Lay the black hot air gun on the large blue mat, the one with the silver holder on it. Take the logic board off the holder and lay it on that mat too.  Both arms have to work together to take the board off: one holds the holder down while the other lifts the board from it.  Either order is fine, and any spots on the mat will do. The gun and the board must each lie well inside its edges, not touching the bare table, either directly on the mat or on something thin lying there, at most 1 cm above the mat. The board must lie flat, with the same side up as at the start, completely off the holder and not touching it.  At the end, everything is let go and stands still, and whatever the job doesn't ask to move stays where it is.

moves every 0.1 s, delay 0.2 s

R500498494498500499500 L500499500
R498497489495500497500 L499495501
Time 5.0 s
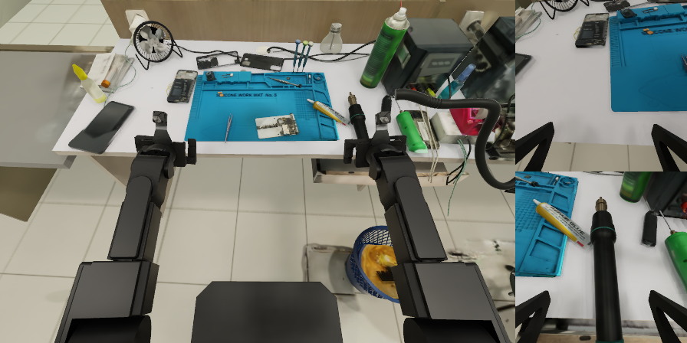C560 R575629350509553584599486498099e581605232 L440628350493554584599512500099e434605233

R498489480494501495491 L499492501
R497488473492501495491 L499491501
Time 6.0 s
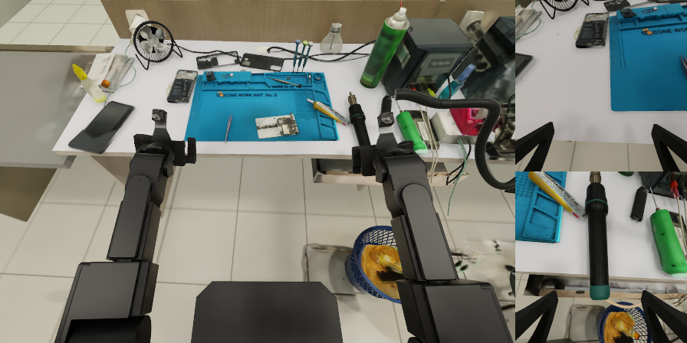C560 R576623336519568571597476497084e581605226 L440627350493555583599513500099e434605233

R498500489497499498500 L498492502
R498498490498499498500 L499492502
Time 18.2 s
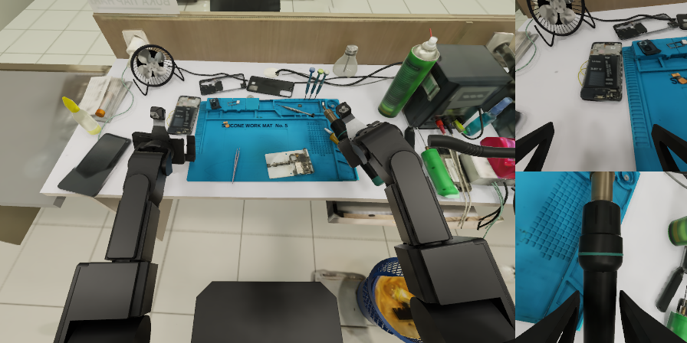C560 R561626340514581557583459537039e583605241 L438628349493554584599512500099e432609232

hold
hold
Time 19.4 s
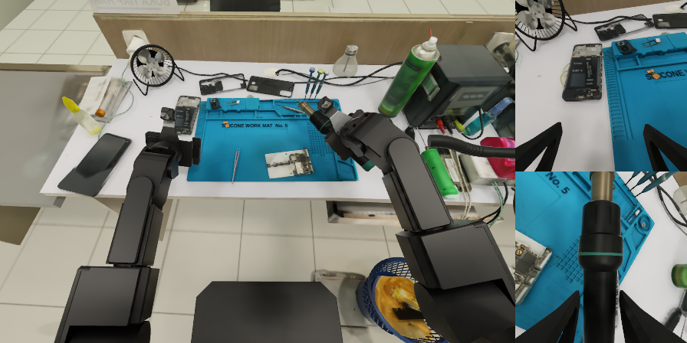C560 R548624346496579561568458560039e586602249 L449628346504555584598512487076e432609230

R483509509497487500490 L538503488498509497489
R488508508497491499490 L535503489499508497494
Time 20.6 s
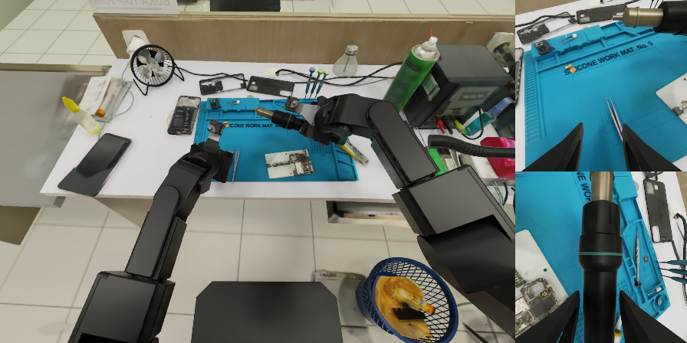C560 R526625355466579550529458586039e588591270 L479630337531558575590507457032e435610229

R480511511498487499490 L538508487498509497489
R484511509498491499490 L533507489498507497494
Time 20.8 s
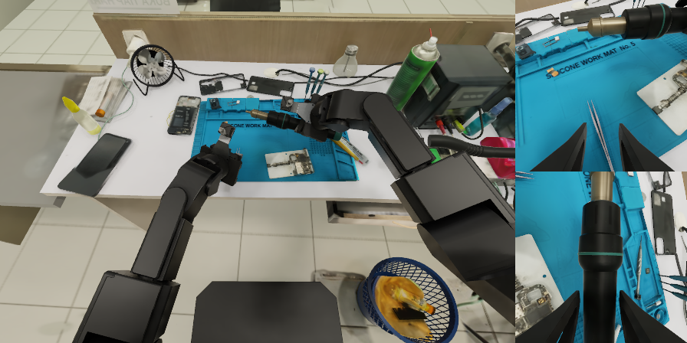C560 R525624357463579549524457587039e588588274 L484630335535558573588506453028e436610229

R479513511498492500490 L532508489497507497490
R472518509497490500490 L532508489497507498490
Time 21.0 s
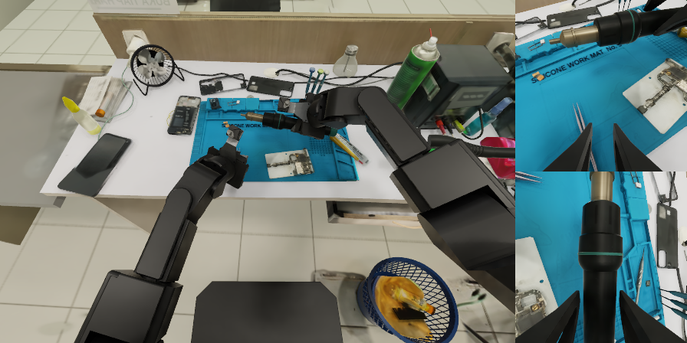C560 R522626360461580545515457589039e587586278 L490630334540558571585505448021e437610230

R472520511496491499490 L534508490497507498493
R477518509498494500490 L531505492498507498500
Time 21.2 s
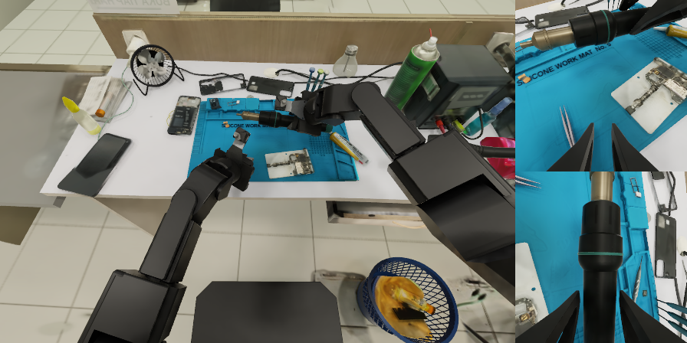C560 R518628361457580542508457590039e584583282 L494632332543559568583504444010e438610230

R487520506498497499490 L525505493498506498500
R491521502497498499490 L521503496499504498500
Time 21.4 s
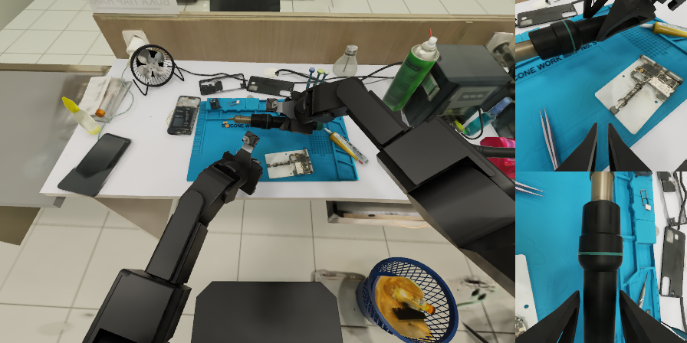C560 R512629364454579540504457590039e581580286 L499633329547560565580502441010e439610230

R491517502497499499490 L521501498499503498500
R491510503 L518500499499503498500
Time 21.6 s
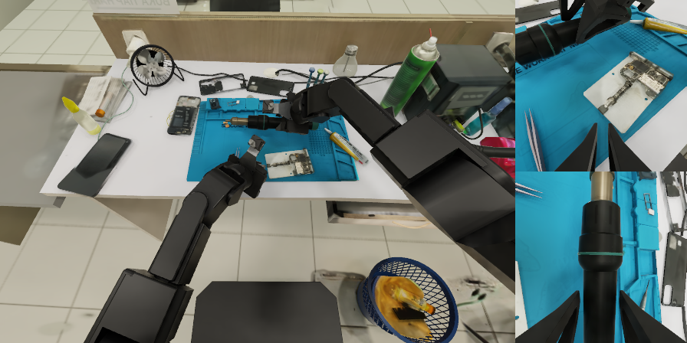C560 R512633364453580538501458591039e579579288 L501634328548560564579502439010e439611230

R492507503 L515499500500502498489
R494509501 L512499500500502499489
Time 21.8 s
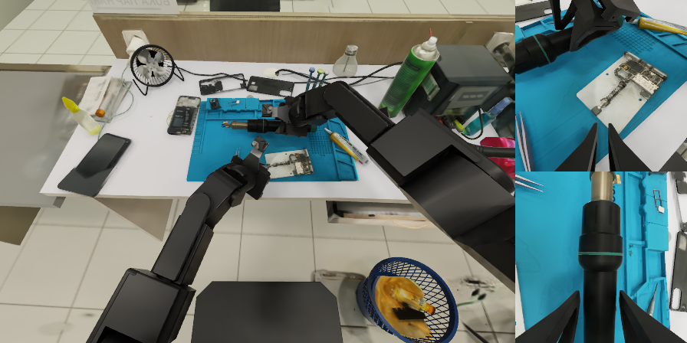C560 R511635364454581537501459591039e578578289 L504635328550560563578501437010e440611231

R495512500 L514499499
R494512499 L514499500500502499500
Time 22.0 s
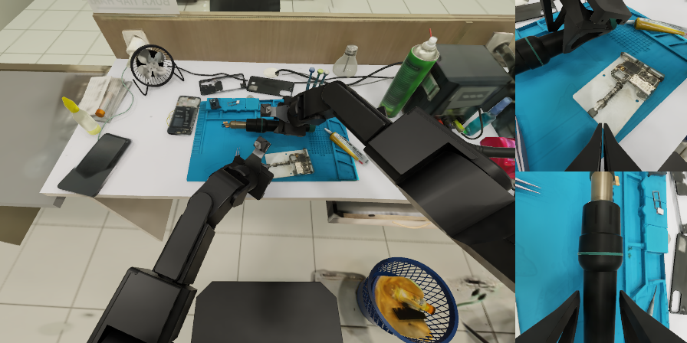C560 R511636365454580537501458591039e577578290 L504635328550560562577501437000e440611231

R493511499499499500490 L514499500
R494508499 L512499501
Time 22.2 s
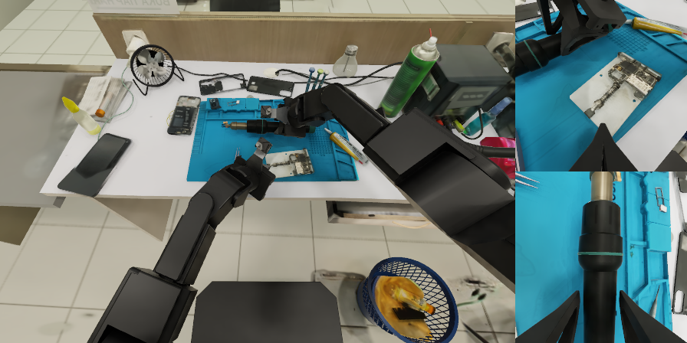C560 R511638365454580537501458591039e577578290 L505635327551560562577501436000e440611231

R495505500 L511498501e503500506
R495504500 L509498501e502500505
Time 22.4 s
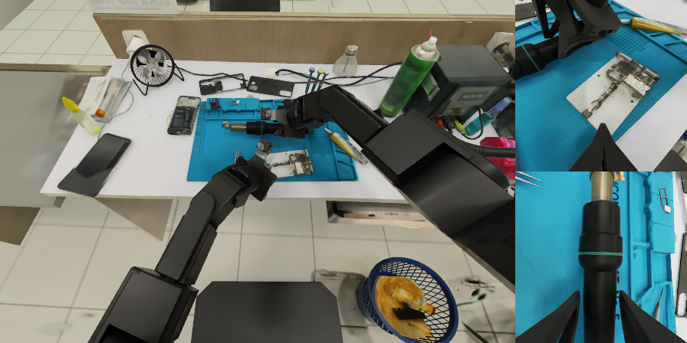C560 R510638365453580537500458591039e577578290 L506635327551560561577500436000e441611231

R495504500 L508498501
R495504499 L504499502
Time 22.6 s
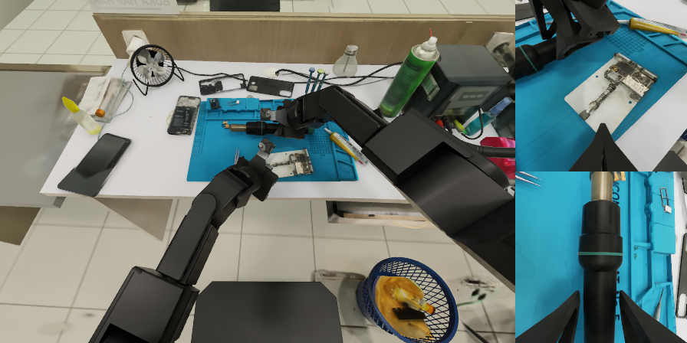C560 R510638365453580537500458591039e577578290 L507635327552560561576500435000e441611231

R495505499 L504499502
R496504499 L504499501
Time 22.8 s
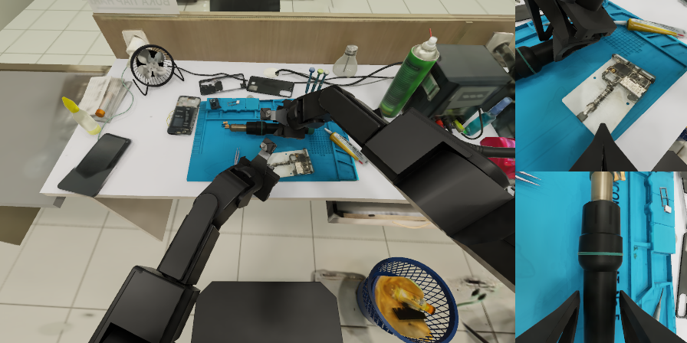C560 R510638365453580537500458591039e576578290 L507635327552560561576500435000e441611232

R497504498 L504499500
R498504498 L503500500
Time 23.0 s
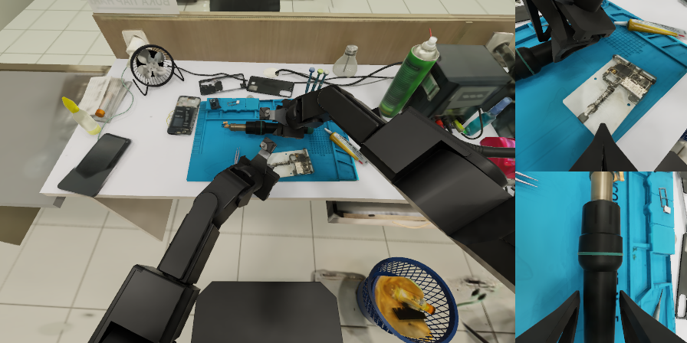C560 R510638365453580537500458591039e576577290 L507635327552560561576501435000e441611232

R498504497 L503500500
R498504497 L503499500
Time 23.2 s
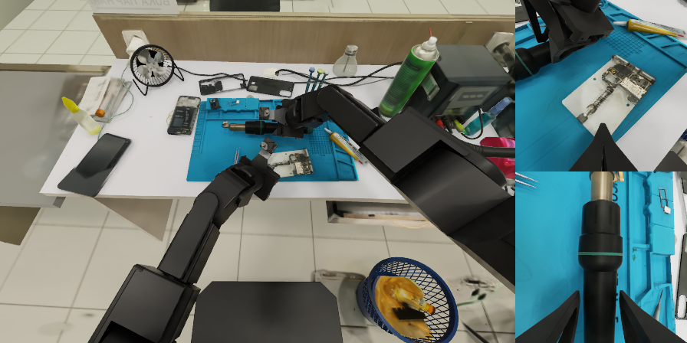C560 R510638366453580537500458591039e576577291 L508635327552560561576501435000e441611232

R498504497 L503499500
R498504497
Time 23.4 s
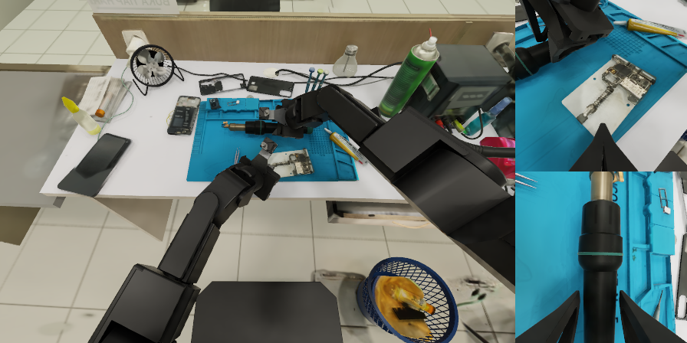C560 R510638366453580537500458591039e576577291 L508635327552560561576500435000e441611232

R499504497
R499504497
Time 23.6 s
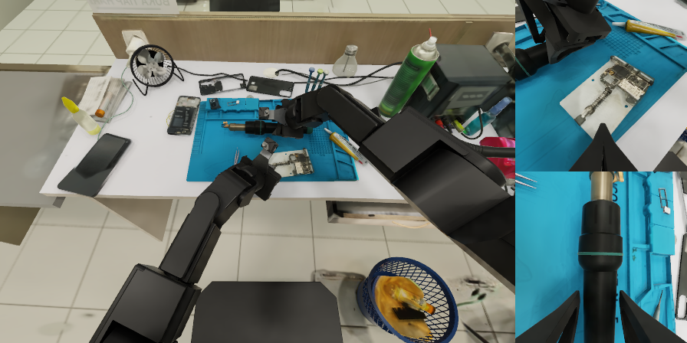C560 R509638366453580537500458591039e575577291 L508635327552560561576500435000e441611232

R499504498
R499504498499500500514
R500504497499501500513
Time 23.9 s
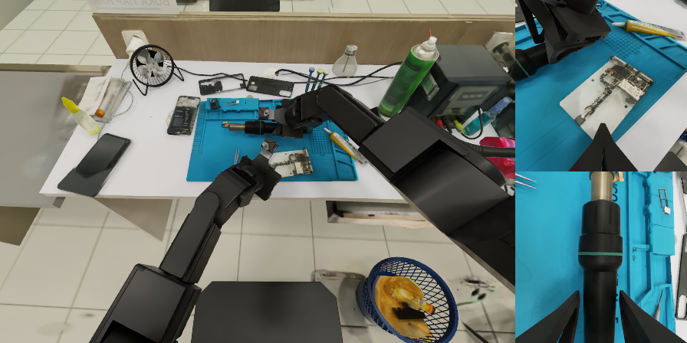C560 R509638366453580537500458591039e575577291 L508635327552560561576500435000e441611232

R500504497499500500511
R503502498
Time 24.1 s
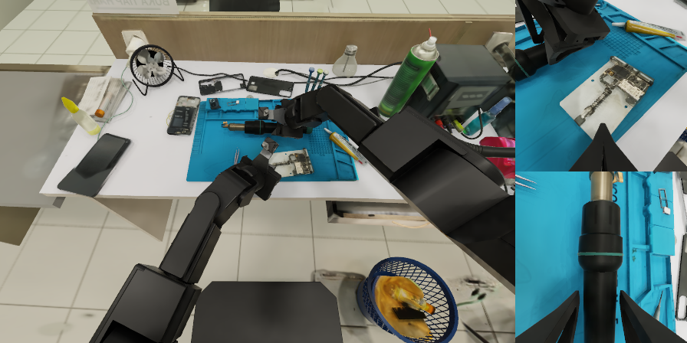C560 R508639365453580537500459591050e575577291 L508635327552560561576500435000e441611232

R504502499
R505502499
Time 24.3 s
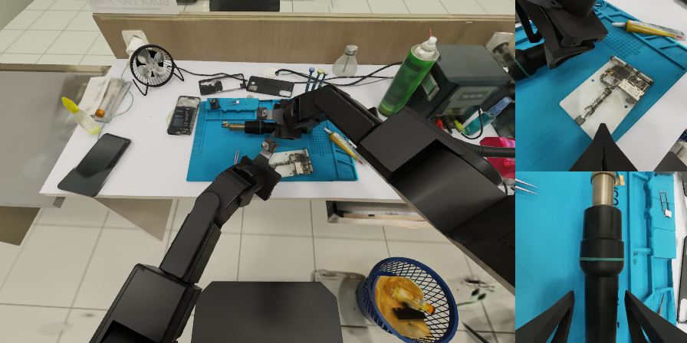C560 R508639365453580536500459591050e574577291 L508635327552560561576500435000e441611232

R506494498 L501502502500502499500
R506485496 L502504503500503499500
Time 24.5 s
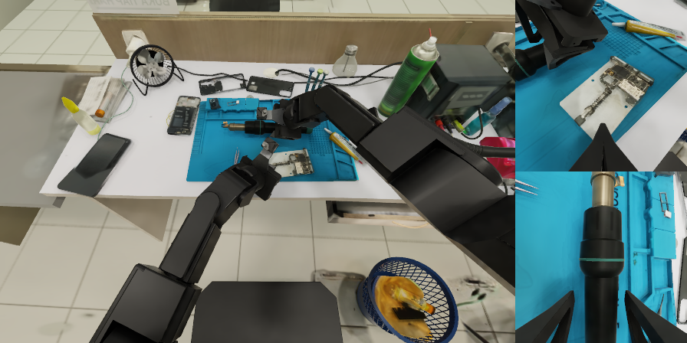C560 R508639365453580536500459591050e574577291 L508635327552560561576500435000e441611232

R511474490498499501506 L500509505499503501500
R517469486497499501506 L499512504499503501500
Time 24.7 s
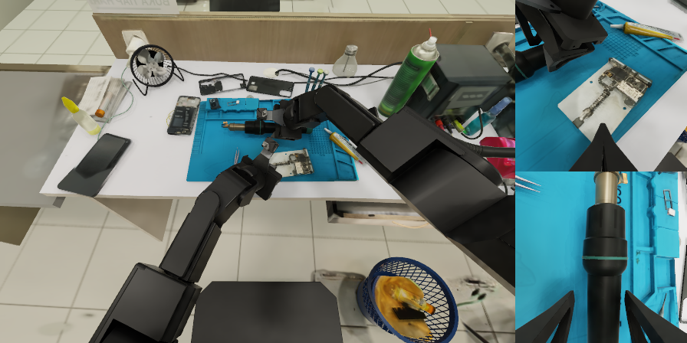C560 R508638364454581535499460592050e576578290 L510635328554558560575499434000e441611234

R516475490498499501500 L498511503
R517487483494498502513 L496511501
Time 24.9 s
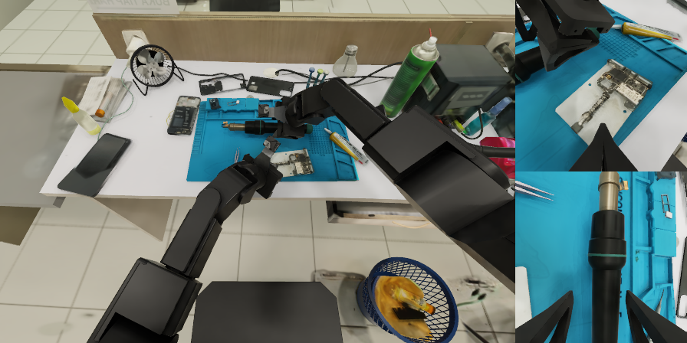C560 R511632361454583531499464593055e579578289 L511636329556558559573499432000e441610235

R520496474489496501513 L496511500
R521500479491497500507 L495509500
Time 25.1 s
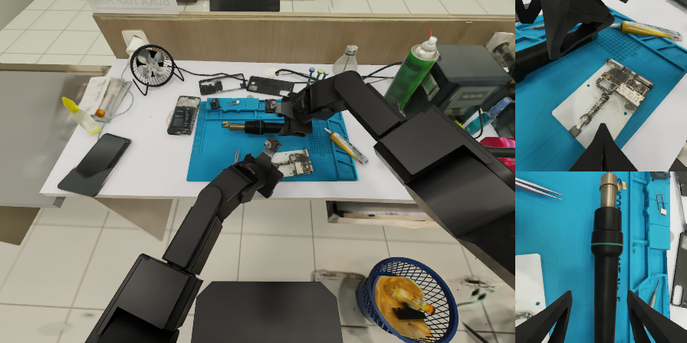C560 R513629358452584527497468595060e582578288 L511637329556558559573498432000e441610236

R524501480490498499513 L494509500
R522499474488497500512 L494509500
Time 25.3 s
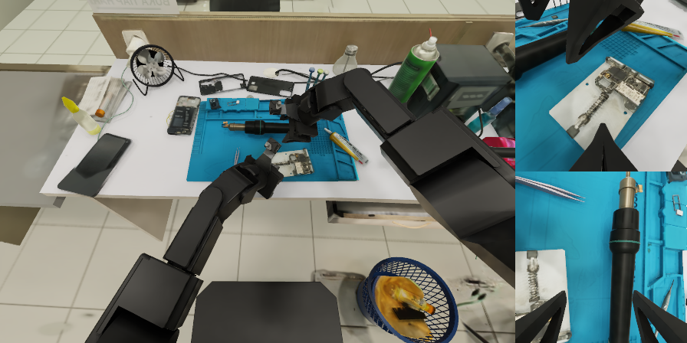C560 R518629353452586519494476597066e584578286 L511639329557559558573498432000e441610236

R522502480490498500507 L494509500
R522507482491499500512e518495496 L494509499
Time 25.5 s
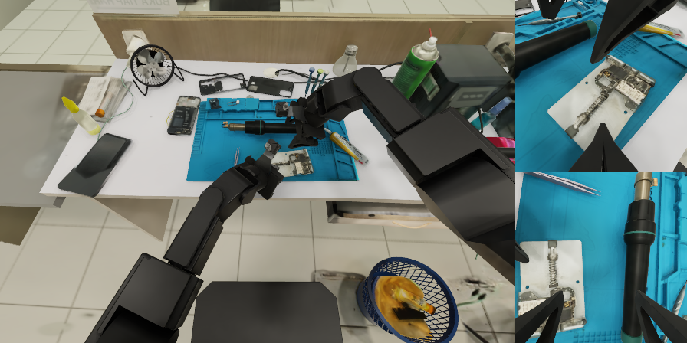C560 R520628348451587510491484598077e586579285 L512640329557558558573497432000e441610236

R518507482492499500511e517492498 L493507500
R522511484493498496507 L493507500
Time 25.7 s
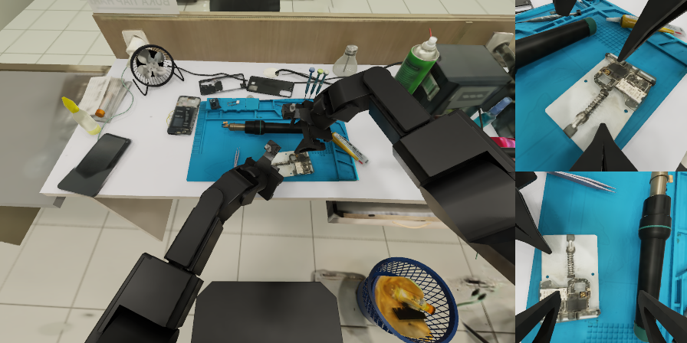C560 R522628344448585504490490599082e588578285 L512641329557558558573497431000e441610236

R517506489494499498500 L493506500
R512504492495500498500 L493506500
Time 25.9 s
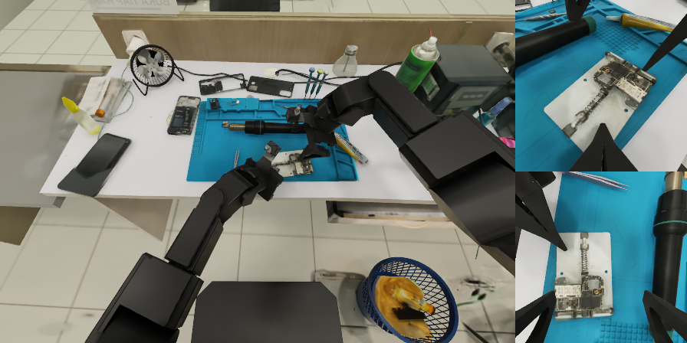C560 R525630340450587499488494599087e590577284 L512641329557558558573497431000e441610236

R509503495497500499500e511489503 L494504500
R508505496e512488504 L494505500
